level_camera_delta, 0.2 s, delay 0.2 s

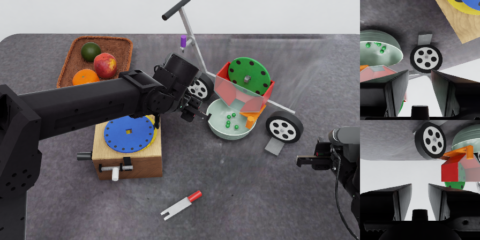R 321 576 413, -1 42 91, -100 0 -1, 25. L 17 608 554, 26 73 64, -85 -14 51, 33. Camera 753, 1 78 63, 100 -1 0

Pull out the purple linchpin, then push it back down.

R500500500500500500501 L490444593546482466501
